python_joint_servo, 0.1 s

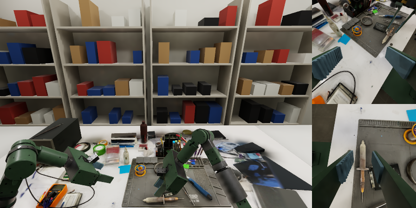R joints 152 -94 -111 -69 51 110 -50, 589 -11 69, -2 53 -85, 100 3 0, 36. L joints -124 -80 117 -130 -39 104 -6, 593 200 153, 46 -54 -71, -76 -65 0, 86. Torso joints 560. Base. Camera 123 -2 594, 95 0 -32, -1 -100 0
right.servo_j([2.647, -1.648, -1.938, -1.202, 0.896, 1.918, -0.866])
right.gripper.move(0.036)
left.servo_j([-2.156, -1.388, 2.037, -2.270, -0.684, 1.818, -0.108])
left.gripper.move(0.086)
torso.move(0.560)
base.move(0.000, 0.000, 0.000)

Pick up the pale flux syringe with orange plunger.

right.servo_j([2.642, -1.650, -1.938, -1.200, 0.894, 1.911, -0.869])
right.gripper.move(0.035)
base.move(0.000, 0.000, 0.001)
